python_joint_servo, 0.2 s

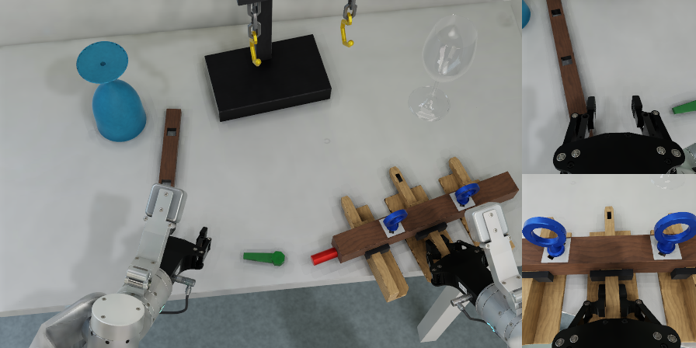R joints 59 73 -98 -113 79 2 -25, 470 -230 28, 78 27 -56, 33 -94 0, 14. L joints -43 55 67 -113 -82 25 37, 502 141 52, 75 -27 -61, -33 -94 2, 41. Camera 93 53 1040, 45 -2 -89, -5 -100 0
right.servo_j([1.026, 1.267, -1.702, -1.976, 1.383, 0.027, -0.429])
right.gripper.move(0.014)
left.servo_j([-0.748, 0.954, 1.175, -1.966, -1.428, 0.436, 0.639])
left.gripper.move(0.041)

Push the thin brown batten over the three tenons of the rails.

right.gripper.move(0.000)
left.servo_j([-0.736, 0.935, 1.150, -1.962, -1.488, 0.427, 0.748])
left.gripper.move(0.042)
